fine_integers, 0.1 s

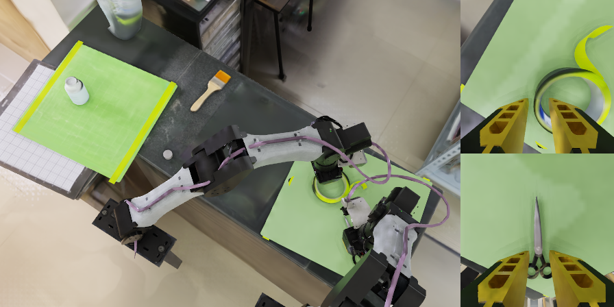R 269 -274 21, 0 0 -100, 75 -66 0, 28. L 400 -121 23, 17 -18 -97, -72 -69 1, 30. Camera -19 -69 1009, 31 18 -93, 51 -86 0
26940,-27361,2137,28612,12892,25,2827,40026,-12076,2293,27784,-11773,3438,2958

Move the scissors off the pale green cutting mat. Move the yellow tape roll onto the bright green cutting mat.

27034,-27347,1807,28600,12900,-26,2147,40152,-12228,2305,27794,-11645,3623,2205
